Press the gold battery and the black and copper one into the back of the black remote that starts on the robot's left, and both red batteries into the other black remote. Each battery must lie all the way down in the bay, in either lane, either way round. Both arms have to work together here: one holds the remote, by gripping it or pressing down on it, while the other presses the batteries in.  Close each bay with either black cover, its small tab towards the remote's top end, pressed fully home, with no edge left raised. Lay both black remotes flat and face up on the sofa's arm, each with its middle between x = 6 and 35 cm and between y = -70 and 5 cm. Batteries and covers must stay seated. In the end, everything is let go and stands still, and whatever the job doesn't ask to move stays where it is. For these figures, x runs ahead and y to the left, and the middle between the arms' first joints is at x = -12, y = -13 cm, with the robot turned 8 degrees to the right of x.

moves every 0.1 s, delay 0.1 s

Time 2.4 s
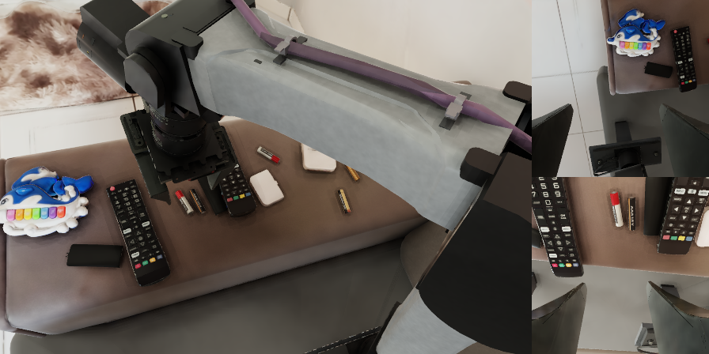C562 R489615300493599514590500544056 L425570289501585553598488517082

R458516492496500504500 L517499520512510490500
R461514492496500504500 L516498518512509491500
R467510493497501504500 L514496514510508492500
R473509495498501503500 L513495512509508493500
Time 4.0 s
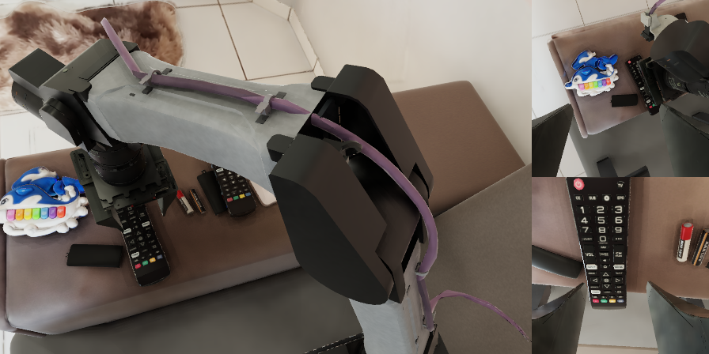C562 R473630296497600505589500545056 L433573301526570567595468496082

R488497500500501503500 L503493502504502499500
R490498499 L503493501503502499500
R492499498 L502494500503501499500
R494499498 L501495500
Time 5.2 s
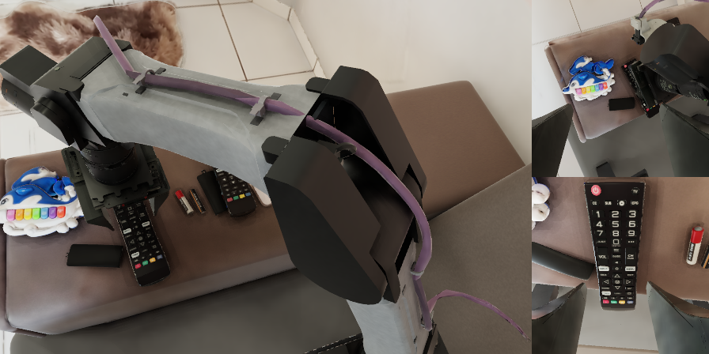C562 R470630296494600505590503544056 L434571302528567569594467494082

R500508500499499498500
R500515500498499497500
R500515499497499496500
R501514499498499497500
R500510500498499498500
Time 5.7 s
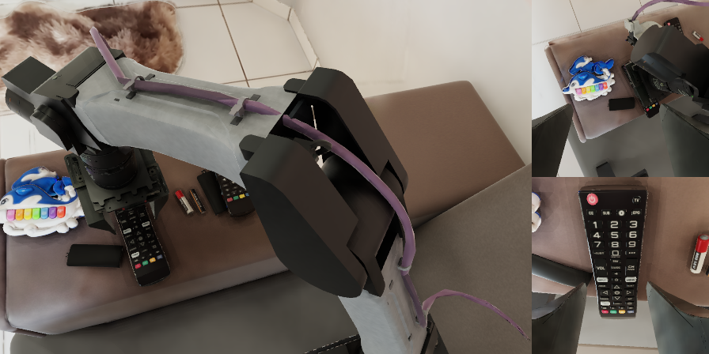C562 R470634296497600503590501544056 L434571302528567569594467494082

R501508500
R500509500499499498500
R500506500
R500506501499499498500
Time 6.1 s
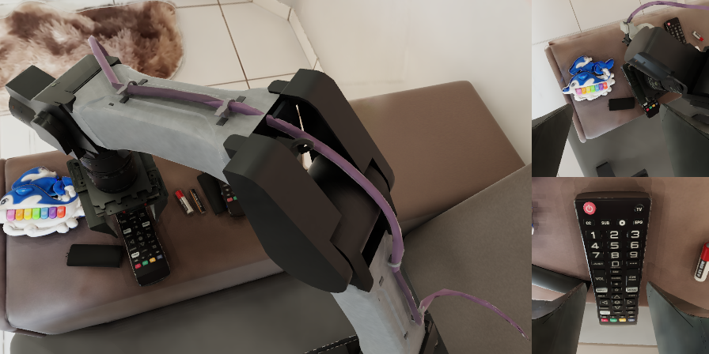C562 R470637295500600502590500544056 L434571302528567569594467494082

R500506501
R501507501499499498500
R502505500
R502503501
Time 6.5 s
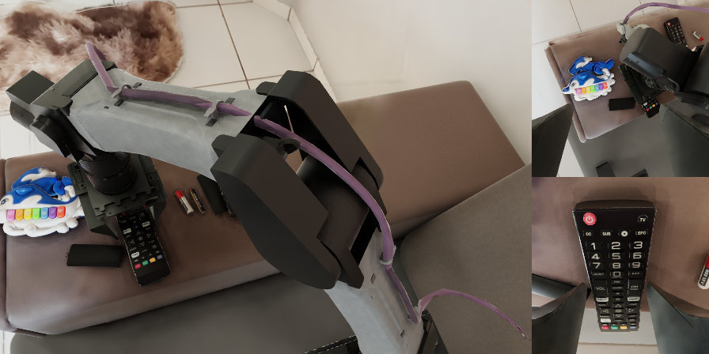C562 R469639295501600501590499544056 L434571302528567569594467494082

hold
hold
hold
R501499501500499499474
R501499501500499500474
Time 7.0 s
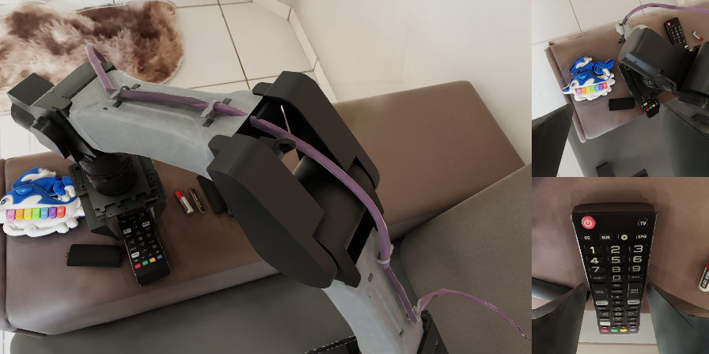C562 R469640296501600501590499544051 L434571302528567569594467494082

R502500500500500499485
R503500500500500499486
R502500500500500499486
R502500500500500499486
R501494500500500501490
R501488500501500503490
R501473501504500506490
R503459501506500509490
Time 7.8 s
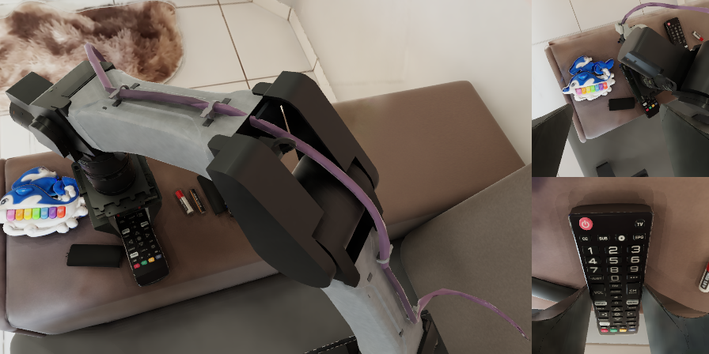C562 R469640296501600501589499545045 L434571302528567569594467494082

R504450501508499510490
R507448505513496511490
R512455509517493510490
R519466512521490506490
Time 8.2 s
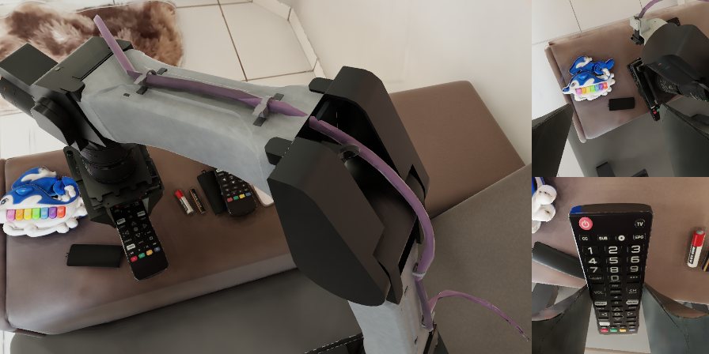C562 R469628296491599508588504547045 L434571302528567569594467494082

R522472514523488504490
R523475515524487502490
R524476515525487501490
R525476516525487501490
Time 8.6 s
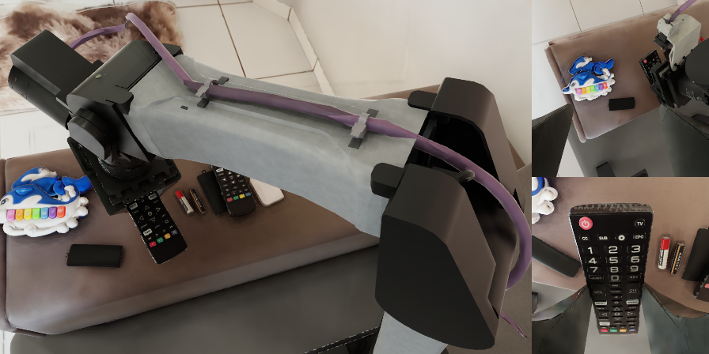C562 R474621300481595527582500557045 L434571302528567569594467494082

R526475516525488501490
R526475517525488501490 L513502505494501495500
R527476518525488501490 L526504509488501489500
R528477518525488500490 L534503514485500485500
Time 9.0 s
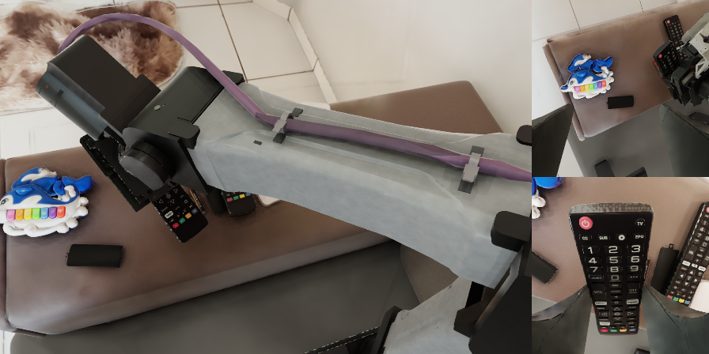C562 R479616305472585545574489567045 L435573302530569566593465495082

R529478517525489499490 L537498517485499483500
R529478517525489499490 L537495517485498483500
R530479518525490499490 L538494517486497482500
R530479517524490499490 L540495517485497481500
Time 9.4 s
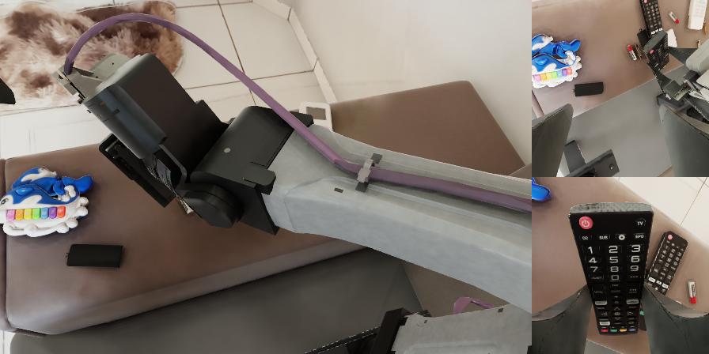C562 R484611309460570559564475573045 L446576306542575551587450503082

R530480516524489499490 L543494516485498480500
R529481515524489499490 L544493516485498479500
R527482513523488499490 L544493516485498478500
R524484511522487499490 L544493515484498478500
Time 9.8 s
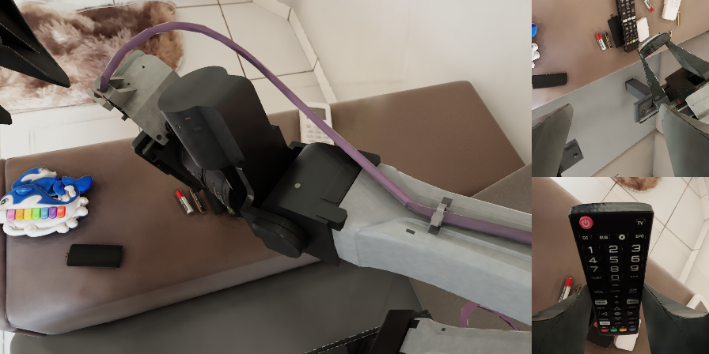C562 R491605316451551571558458570045 L457577311554575538577438515082

R523484510522486499490 L545493515483498478500
R521485509522485499490 L545493515483499478500
R520485507522485500490 L545492514483499478500
R518486506522484500490 L545491514484499477500
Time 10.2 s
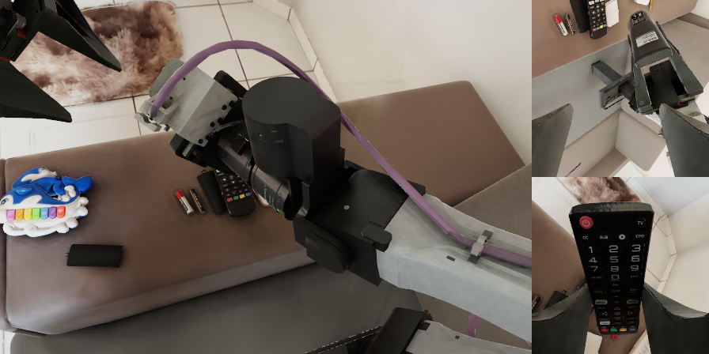C562 R498600322442532575551444565045 L469579316567570525564429529082

R517486504522484500490 L545491514484498477500
R515486503522483499490 L547491513482498477500
R513487502522482499490 L548491513480499477500
R507492497515486499490 L546495511485499481500
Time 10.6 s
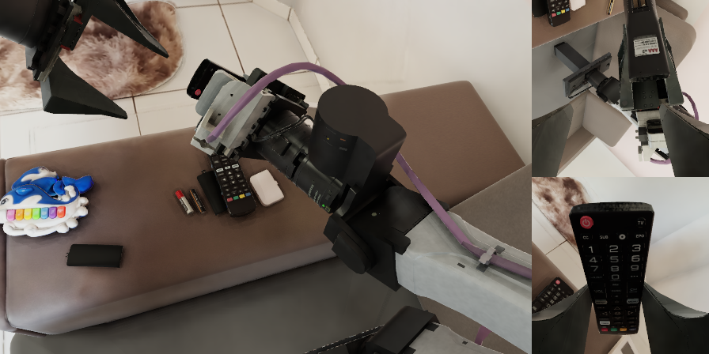C562 R505594328433513573546430555045 L481581321579560514550424542082

R500499491507489498490 L540498509490499486500
R497504490502492499490 L534498504492499489500
R501503493501496500490 L524497500492499492500
R503504495 L520497498494499493500
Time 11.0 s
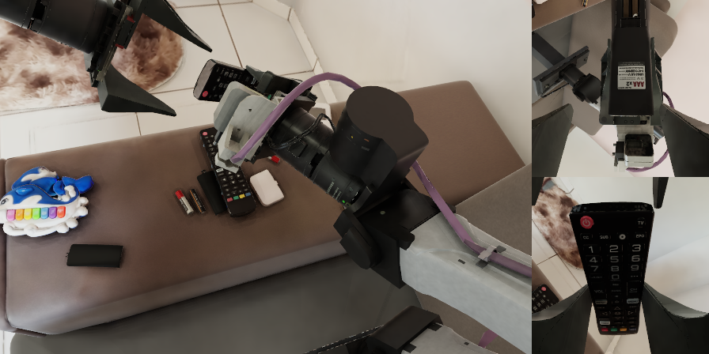C562 R505592328426507566540425553045 L491583325585552510541423548082

R504503496 L518497498496499495500
R503500497 L518495495496500496500
R503497498 L517490494498500496500
R502497499 L516488495500501496500
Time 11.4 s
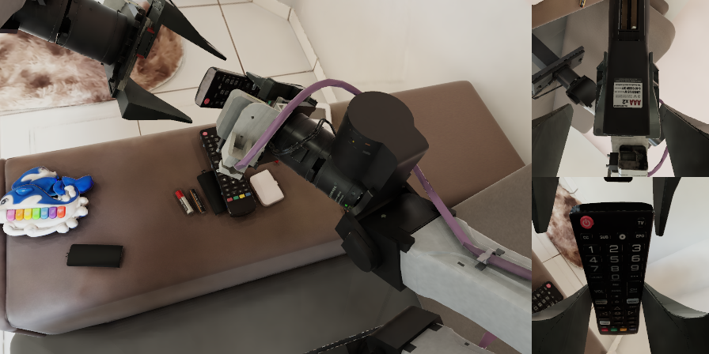C562 R506594327425508565539425554045 L495588326586551509539424552082

L514487494500500496500
L514486494501501496500
L513486493500501496500
L511483493500501497500
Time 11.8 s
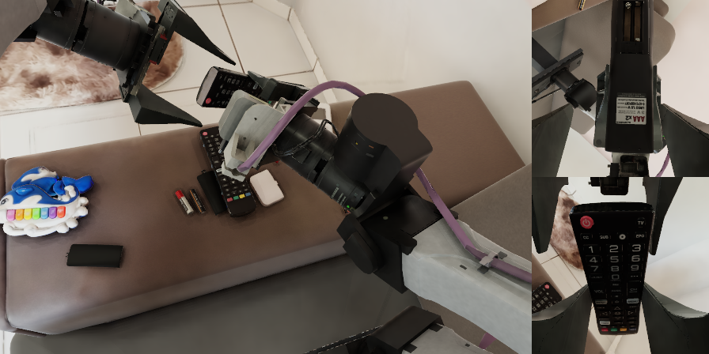C562 R506593326425507565539425553045 L498590326586551509539425553082

L509482493501501497500
L507482494501501497500
L507482494502501497500
L506482494502501497500
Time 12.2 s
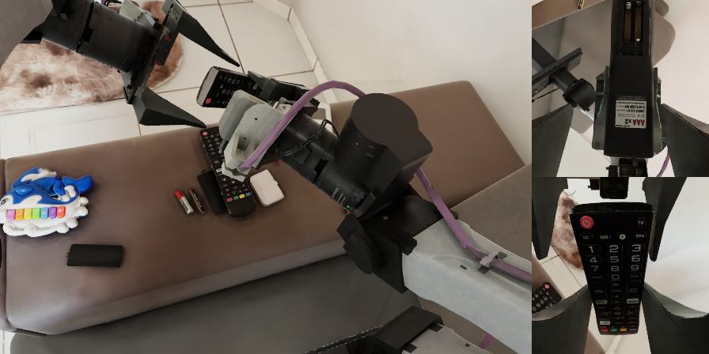C562 R506593326425507565539425553045 L499590326586551508539425554082

L506482494502501497500
L506483494502501497500
L504488496501501497500
L502494498
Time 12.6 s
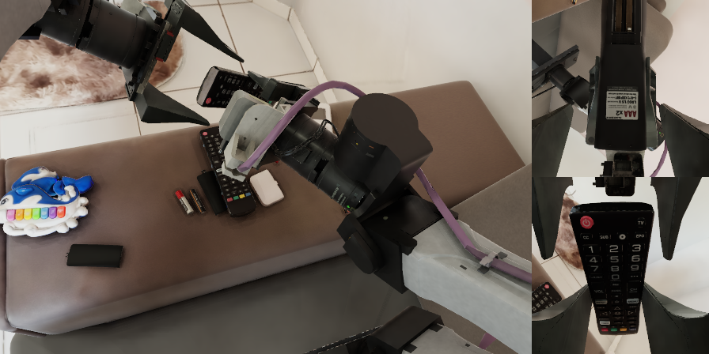C562 R506593326425507565539425553045 L500586325587549509538424552082

hold
hold
hold
hold
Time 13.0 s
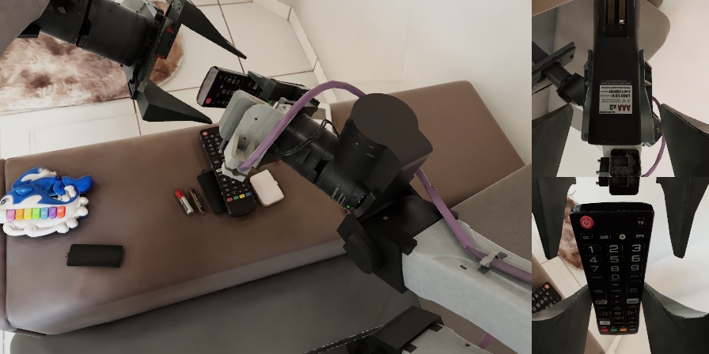C562 R506593326425507565539425553045 L501585324587548508537423552082

L500502501500500501460
L499502501500500501460
L499502501500500501465
L500501501500500500484
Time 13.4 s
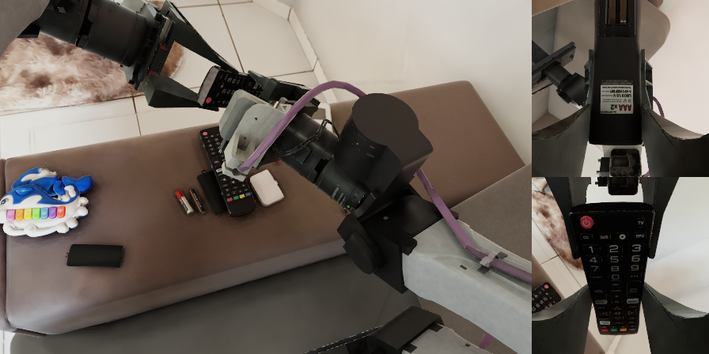C562 R506593327425507566539425553045 L501585324587548508537423552046

L500501501500500500485
L500501501500500500485
R500500500500500500524
R500500500500500500524
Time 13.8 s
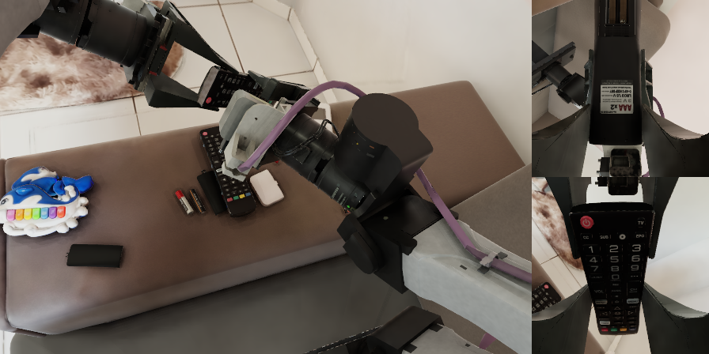C562 R506593327425507566539425553047 L501585324587548508537423552045

R500500500500500500518
hold
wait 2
R511500490
R523500481499500499500
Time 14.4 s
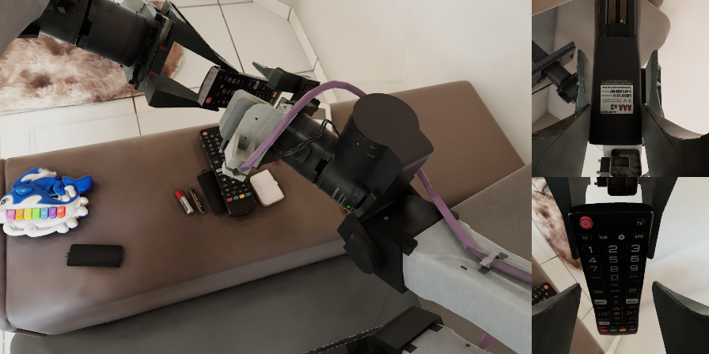C562 R507593326425507566540425553067 L501585324587548508537423552045

R524499478
R523505482496498493492 L494508498506500505490
R523517485492498486492 L488515496512500510490
R523518490492498482494 L483521492517501515490
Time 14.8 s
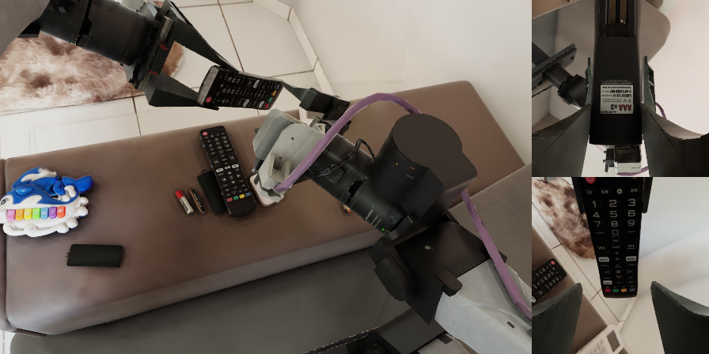C562 R517596320428515568538427557062 L500586325587549510538422550045

R519506495496496482500 L481517487520502518490
R517499499497495481500 L480512486523503518490
R517499500497495481500 L480513486523503519490
R517501502497495480500 L481517486522503519490
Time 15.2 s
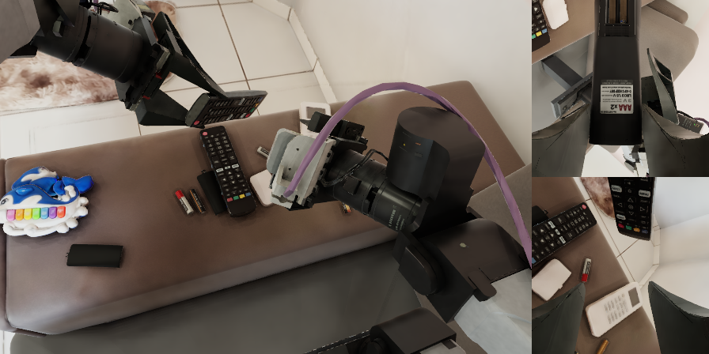C562 R527605315434541563523432569059 L497592322579559518551421535045

R517503503497495480500 L481520486521503520490
R519507503496496479500 L479521486521503520490
R522507504495497478500 L478520487521503520490
R524507505495498478500 L479519487521503520490
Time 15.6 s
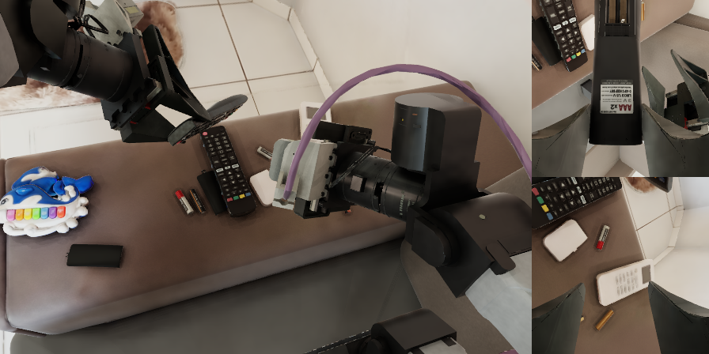C562 R533611313444562555508438578059 L492598319569566529564425517045

R525508507495498478500 L480520487521503520490
R526509506495498478500 L480520486521503521490
R526510506494498477500 L479521486520503521490
R527511505493498477500 L478521486520502521490
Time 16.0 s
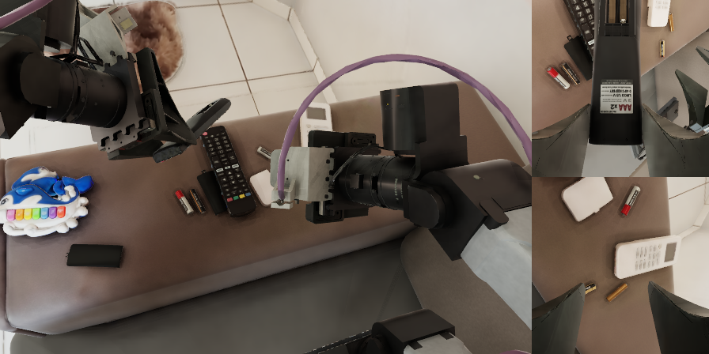C562 R542618311459579545495449586059 L488604316559569542577436499045

R527512505493498477500 L477521487520502521490
R527513505492498477500 L477522486520502521490
R526513504491498477500 L477521487520502521490
R522518505488497479500 L477522487520501522490
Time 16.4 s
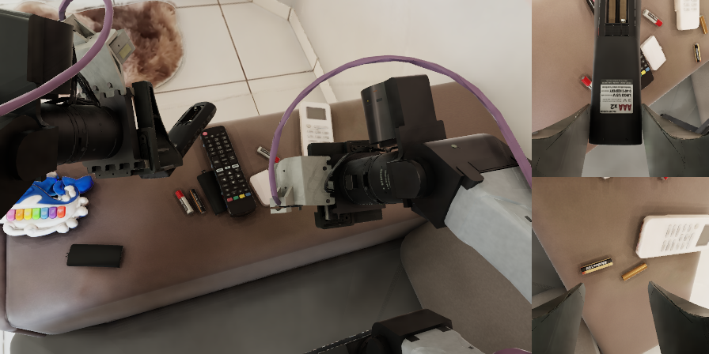C562 R550624310478592534484463591059 L483609312548567556586452484045

R518522505486497481500 L476522487520501522490
R511514505490497487500 L475522486519501522490
R505503506496497493500 L475522486518500522490
R500494508501496497500 L475526487519500522490
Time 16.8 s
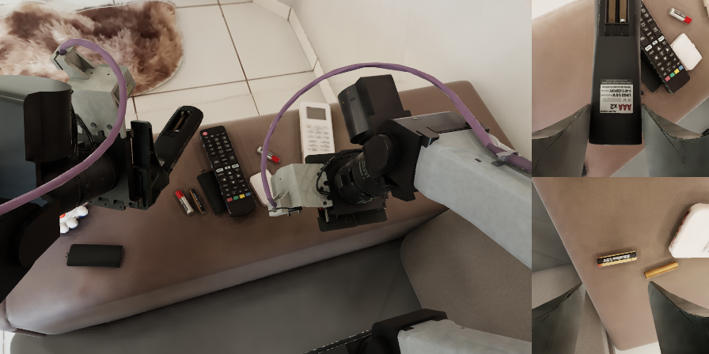C562 R556632309494598520480480596059 L479615309539560569592472472045

R498493507501496498500 L476528487517500521490
R498494506500496498500 L479525487511499517490
R498494506500496499500 L484523490506499512490
R498496505500497499500 L488518494504498508490
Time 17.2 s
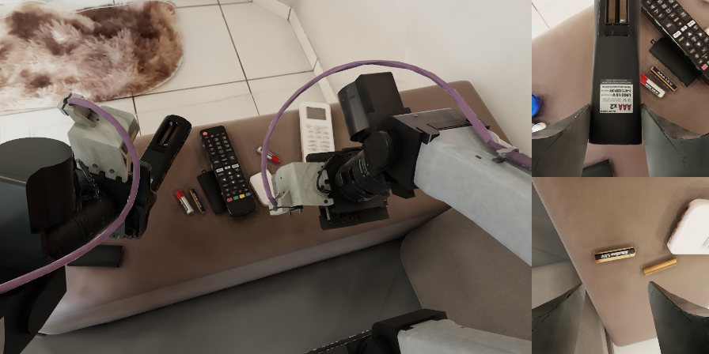C562 R556631310496598520479480596059 L475622306532554578594490467045

R498499502 L491520494502498506490
L491525492499498506490
L492524492498498505490
L492521492499498505490
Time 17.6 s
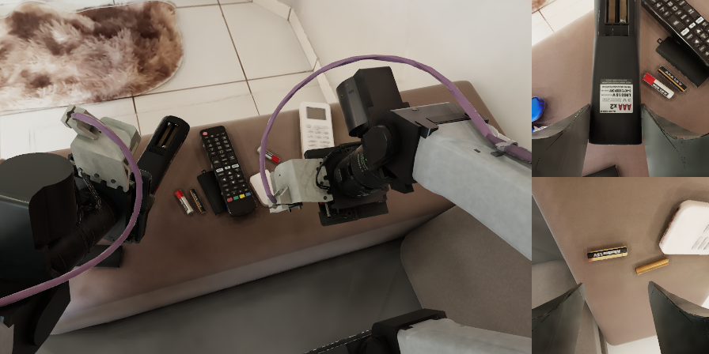C562 R555630312496598521477479595059 L474626306531550580594496466045

L493519493499498505490
L493520492499498505490
L493520492499498504490
L493516491499498504490
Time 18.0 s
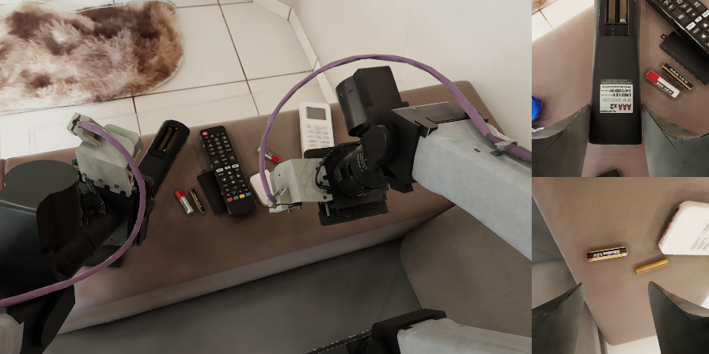C562 R555630312496598520477479595059 L474629307531550581594497466045

L493514491498498504490
L493510492498498504490
L493509493499498503490
L493509493499498503490
L493510493499497503490
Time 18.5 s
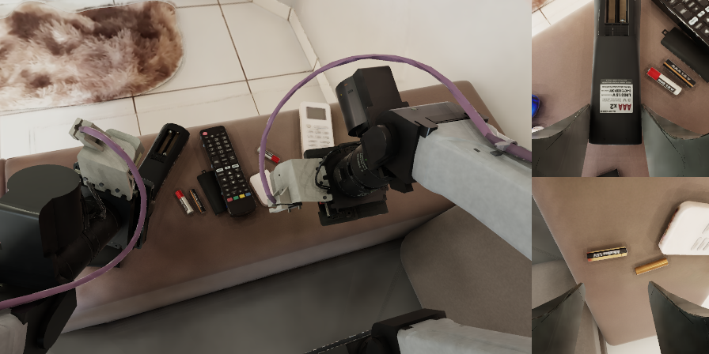C562 R555630312496598520476479595059 L474630306531550581594497466045

L494508495499498503490
L496504497
L498502499
L499501499
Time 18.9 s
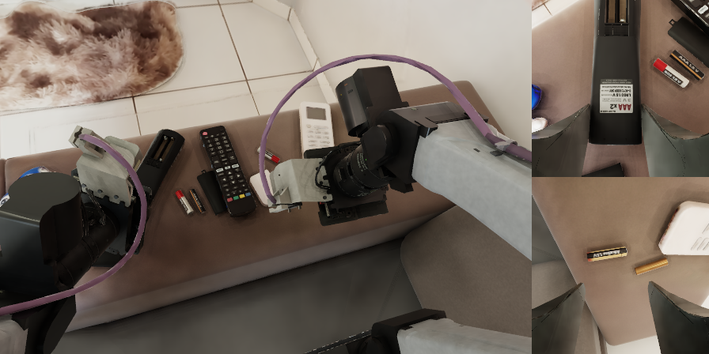C562 R555630312496598520476479595059 L472632305528552581595499467045

hold
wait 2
R499508498496500499500 L501506500
R498515498492500498500 L501511500
R498516497492500498500 L500514498
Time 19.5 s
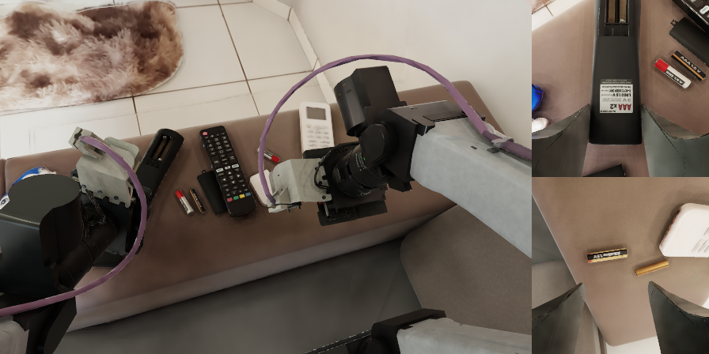C562 R555630312496598520476480595059 L472632305528551581595500468045

R499514498493501499500 L500513497
R499511500495501499500 L501509499
R499510500495501499500 L501507500
R499510500495501499500 L501507499
